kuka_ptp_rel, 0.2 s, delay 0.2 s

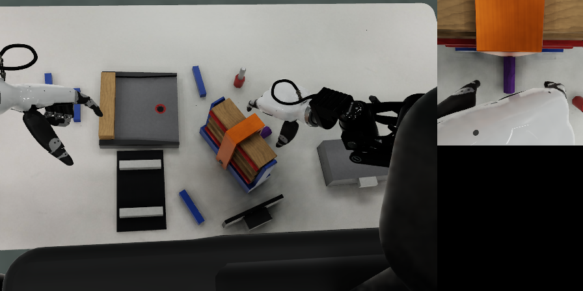R joints 66 -18 -10 81 -94 6 -22, 405 -67 47, -14 21 -97, 82 57 1, 88, tips -34 87 226, -23 192 197, -40 120 159, -60 125 150, -80 130 142. L joints -51 69 -20 -79 86 -37 -35, 318 287 177, -45 -68 -57, 89 -38 -25, 93, tips 34 83 226, 22 197 199, 41 123 159, 61 128 151, 82 134 144. Camera 5 181 879, 39 -16 -91, -6 -99 14

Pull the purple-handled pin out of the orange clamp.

R: PTP_REL {A1 0.03, A2 0.01, A3 -0.09, A4 0.01, A5 -0.05, A6 0.05, A7 0.10}
R: GRIP(91.3)
